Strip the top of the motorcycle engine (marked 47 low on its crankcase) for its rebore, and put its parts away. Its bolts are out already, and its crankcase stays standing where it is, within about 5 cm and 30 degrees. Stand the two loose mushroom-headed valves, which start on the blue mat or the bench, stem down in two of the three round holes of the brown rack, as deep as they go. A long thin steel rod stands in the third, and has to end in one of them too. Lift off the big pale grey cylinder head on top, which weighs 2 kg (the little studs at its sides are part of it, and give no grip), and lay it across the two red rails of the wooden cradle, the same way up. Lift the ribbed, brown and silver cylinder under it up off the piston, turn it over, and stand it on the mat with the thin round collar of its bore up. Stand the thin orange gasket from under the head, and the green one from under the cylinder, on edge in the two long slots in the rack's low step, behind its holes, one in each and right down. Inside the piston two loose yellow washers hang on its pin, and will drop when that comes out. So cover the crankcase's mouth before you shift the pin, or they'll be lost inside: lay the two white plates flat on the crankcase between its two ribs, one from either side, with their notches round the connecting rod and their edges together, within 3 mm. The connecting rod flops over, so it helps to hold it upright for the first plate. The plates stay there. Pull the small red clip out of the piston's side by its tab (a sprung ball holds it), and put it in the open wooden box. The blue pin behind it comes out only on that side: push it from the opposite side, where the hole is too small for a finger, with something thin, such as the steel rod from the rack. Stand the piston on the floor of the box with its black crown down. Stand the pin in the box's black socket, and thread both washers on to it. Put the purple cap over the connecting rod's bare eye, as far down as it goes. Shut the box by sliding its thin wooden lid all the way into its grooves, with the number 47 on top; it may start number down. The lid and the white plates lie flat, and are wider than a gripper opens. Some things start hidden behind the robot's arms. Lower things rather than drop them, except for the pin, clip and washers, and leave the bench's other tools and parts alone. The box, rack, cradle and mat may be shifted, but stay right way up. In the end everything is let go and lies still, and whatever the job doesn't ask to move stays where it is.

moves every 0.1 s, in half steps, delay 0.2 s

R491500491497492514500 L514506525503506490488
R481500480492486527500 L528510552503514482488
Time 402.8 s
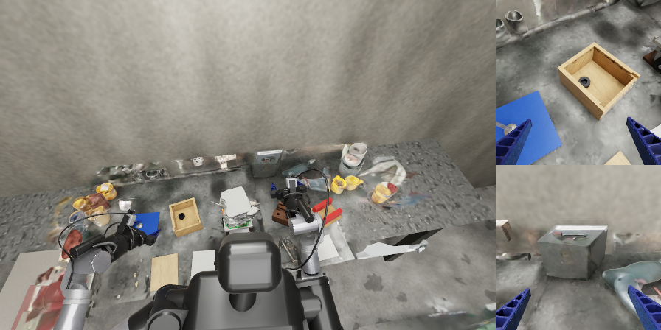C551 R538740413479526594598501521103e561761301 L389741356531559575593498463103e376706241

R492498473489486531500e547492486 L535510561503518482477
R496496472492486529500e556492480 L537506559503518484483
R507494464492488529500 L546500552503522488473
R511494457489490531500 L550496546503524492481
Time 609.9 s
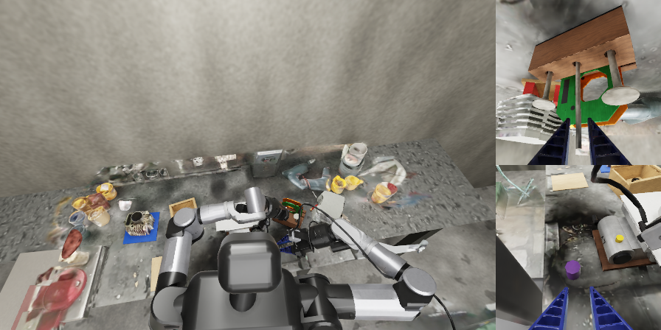C551 R525753335415553496495499600024e616693283 L542756381550580532439507579021e441707340

L500502498500500498492
hold
hold
hold
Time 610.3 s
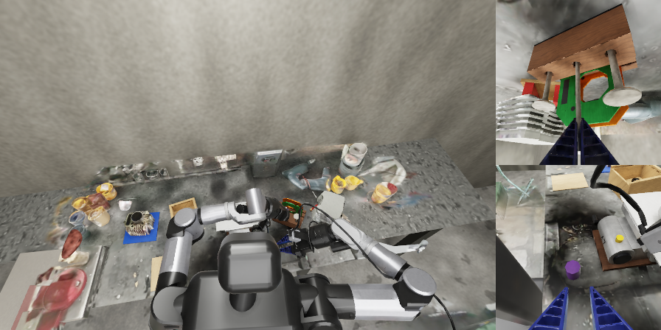C551 R525753335415553496495499600024e616693283 L542757381551580533439506579005e441707340

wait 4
L494470498
L490442497
L496446502
L496446500500500498496
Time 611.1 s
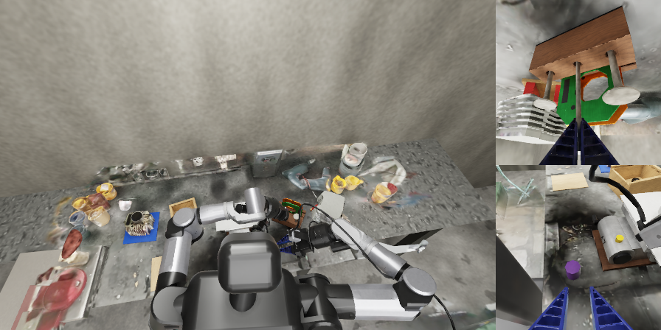C551 R525753335415553496495499600024e616693283 L541754381550580532438507578005e440706340

L488434495496498498496
L490436497
L483466487489494487496
L472486474478488480496
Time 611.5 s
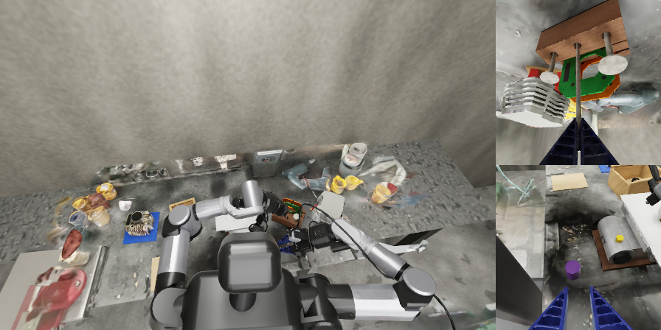C551 R525753335415553496495499600024e616693283 L539744380550581531438509578005e439701340

L462492473474484478496
L464488469474484478496
L458490473476482478496
L456490474476482478496
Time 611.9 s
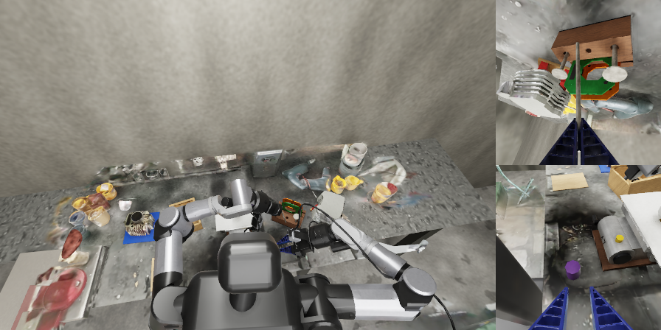C551 R525753335415553496495499600024e616693283 L532740375558578524433529568005e428704339

L450492476476482478496
L445490480478480478496e422518470
L437492483478480478496e419516463
L435492483478480478496
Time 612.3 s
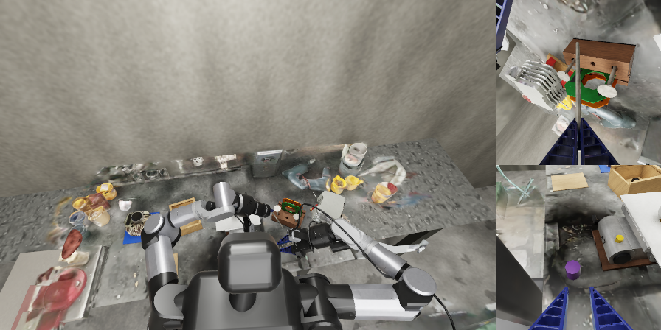C551 R525753335415553496495499600024e616693283 L524740371565573519430549552005e416709336

L461494491487488487496
L462492493489490489496
L446490492483484483496
L452494496489486487496
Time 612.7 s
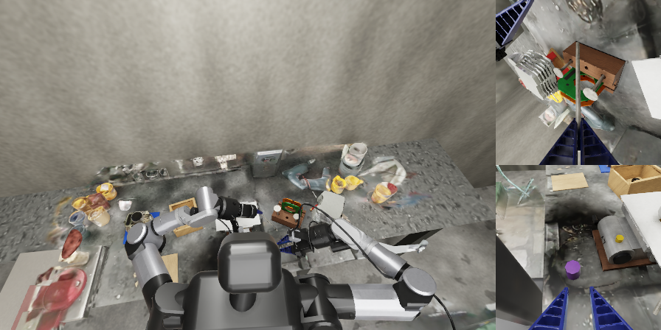C551 R525753335415553496495499600024e616693283 L511739367572567517432565533005e400713328

R490502521505498510500 L452496494489488487496
R480502545508494521500 L440492495485484483496
R484504545507496519500 L444496502487486487496
R478502550505496516500 L448496500489488487496
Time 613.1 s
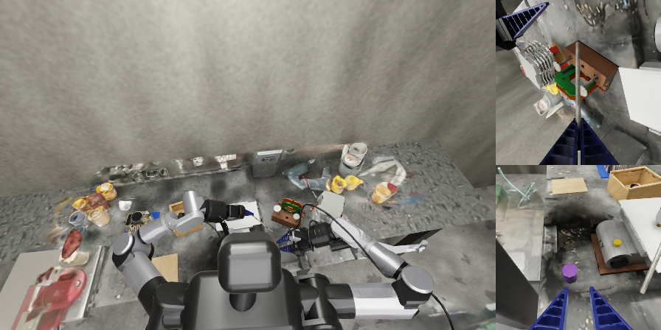C551 R524754337412548496493496600024e616696285 L500738366577561518436575518005e390715319

R473504560503496516500 L440496501487484485496
R471502562503496516500 L438500503487484487496
R469502560501496510500 L440500503487486485496
R465504561500496506500 L435502507487484485496
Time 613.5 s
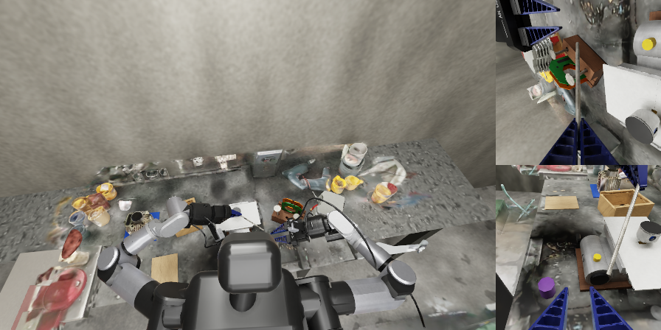C551 R520754347408538495491492599024e614709293 L489739366580556520442581505005e382715309

R463504561498498504500 L433504511487482487496
R461508557496498502500 L435504511487484485496
R458508555496496500500 L433508513487484485496
R456510553 L435510513485482487496
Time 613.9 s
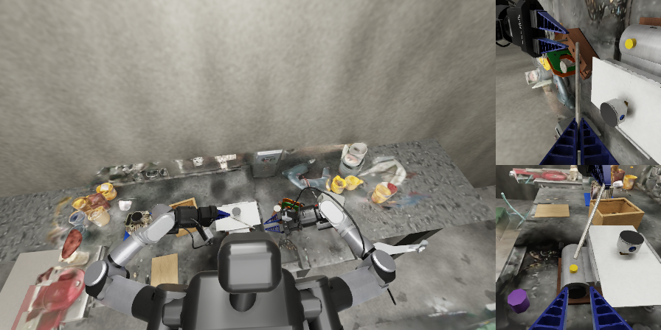C551 R512755360406532492489493599024e605721307 L475740366584549523452587489005e375716296

R454512552498496498500 L437512513485482487496
R452516548496496498500 L439514513487484487496
R452514548496498498500 L441514513487484487496
R450518546494498496500 L447514514487484485496
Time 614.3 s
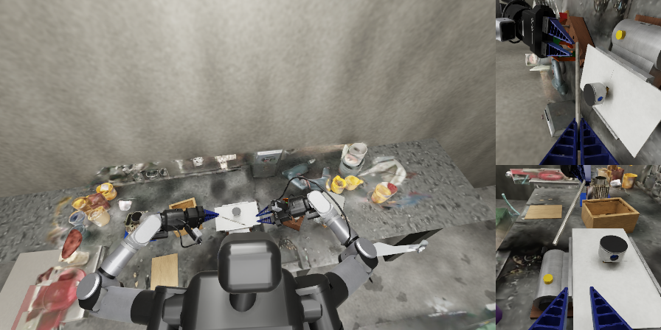C551 R502757371406533488486495599024e595725319 L462742368586543528463589474005e373718286

R448518546496496494500 L449518514485482485496e504526472
R450518544496496494500e432484553 L451520512485482487496
R472510526 L449526514483480485496
R493506509 L449532516481478482496
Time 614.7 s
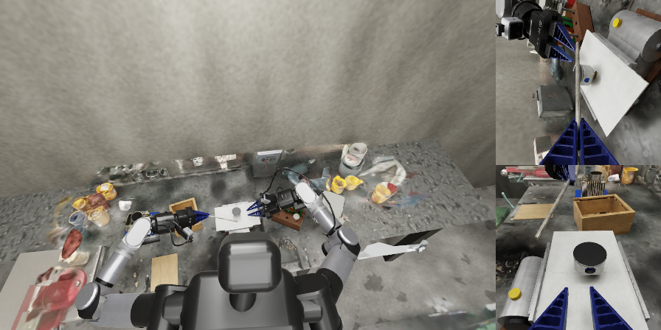C551 R492760380408535485483498599024e583725330 L451746370586538533476589461005e373722280

R500502500 L465522511489484489496
L475522510489484491496
L479524512487482489496
L479528510487482491496
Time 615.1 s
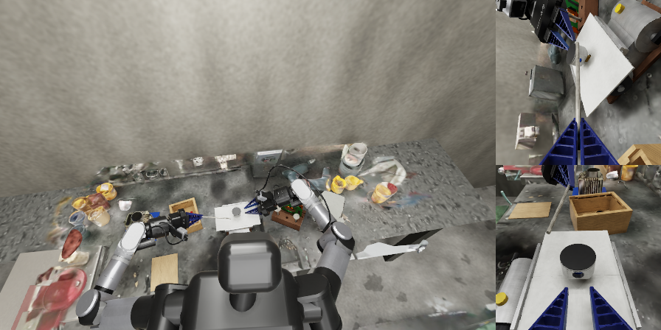C551 R490761382408536484483499599024e579724333 L443752372585534540490585449005e374725276

L487516507494490496496
L492514505496492496496
Re506488502 L493516507494490494496
Re506486502 L493516507492490495496
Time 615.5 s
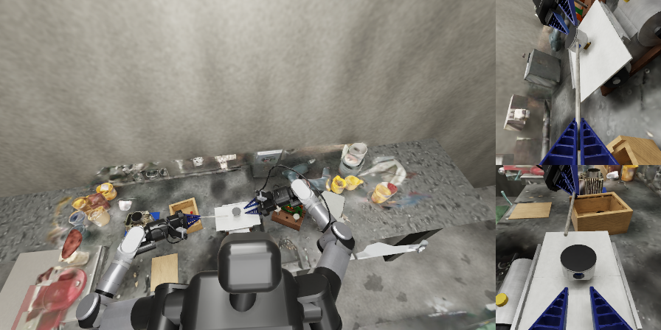C551 R489761382408536484483499598024e579724333 L440757373583533546499582442005e374726273

L494512506494492498496
L494510504498494498496
L496508504498496498496e506512494
L498508506498494498496
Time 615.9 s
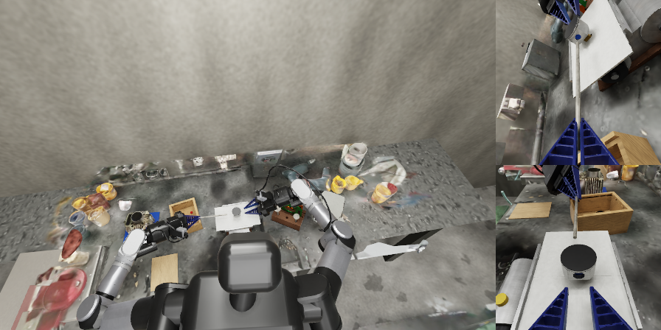C551 R489761382408536484483499599024e579722334 L438760374581533549506579439005e374728272

L495504508498494498496
L496504506498494498496
L498502504
hold
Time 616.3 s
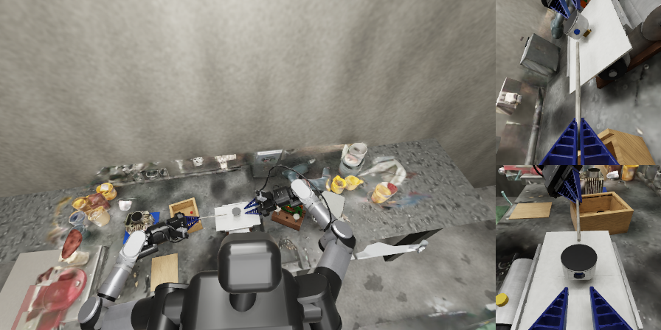C551 R489761382408536484483499599024e579722334 L438762374580533551508577437005e375729271

hold
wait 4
L504500500500502498496
L508500501
L510500503
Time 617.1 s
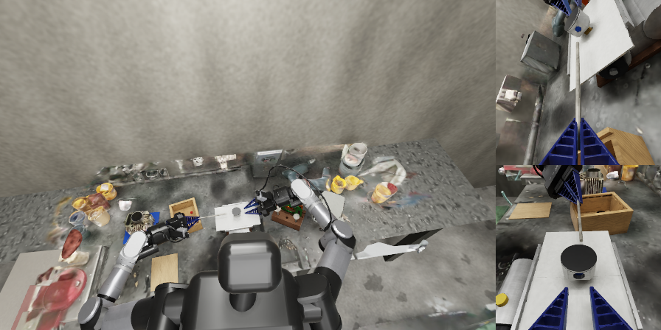C551 R489761382408536484483499599024e579722334 L438762375579532552510577437005e375729271

L510498503
L510498501
L510500501500502498496
L512500501
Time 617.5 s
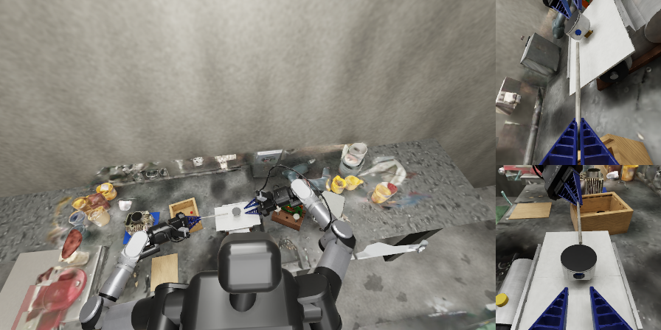C551 R489761382408536484483499599024e579722334 L439762375580532551510577437005e376730271

L510500501
L510498501
L510498501
L510498501
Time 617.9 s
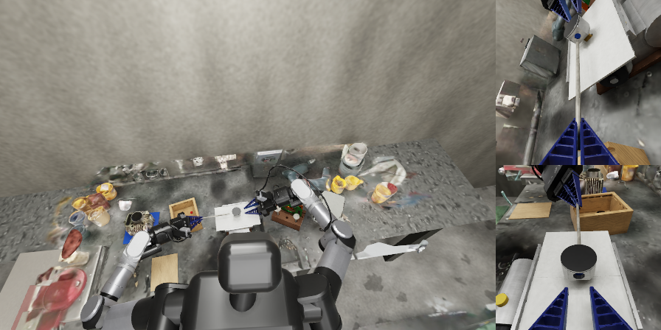C551 R489761382408536484483499599024e579722334 L441762375580531551511577437005e376730272

L510500503
L510500503
L510498503
L510498501
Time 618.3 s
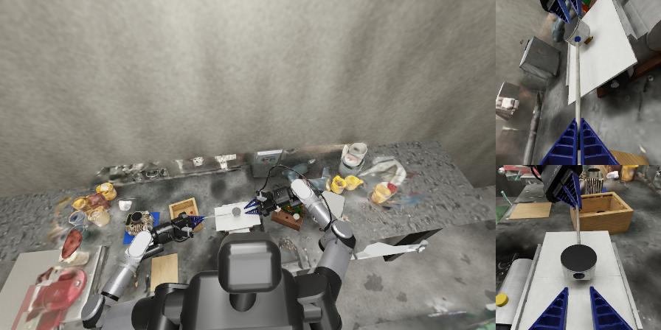C551 R489761382408536484483499599024e579722334 L443762375580531551511577437005e376731272

L510498501
L510500503
L510498503
L510498503
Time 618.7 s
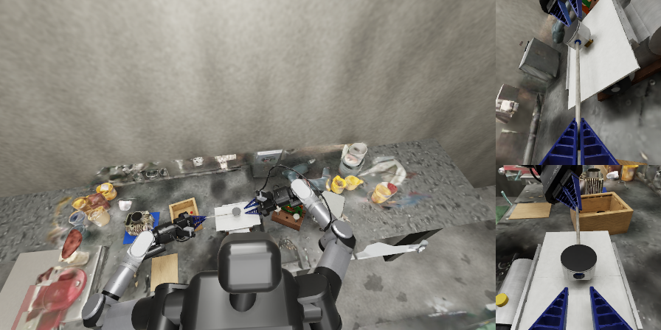C551 R489761382408536484483499599024e579722334 L445762376580531551511577437005e376731273

L510498501
L510500501
L510500501
L510498501
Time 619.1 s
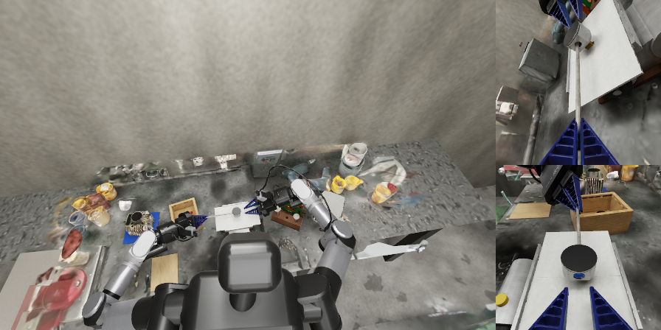C551 R489761382408536484483499599024e579722334 L447762376580531551511577437005e376731274

L512498501
L512498501
L508498501
hold
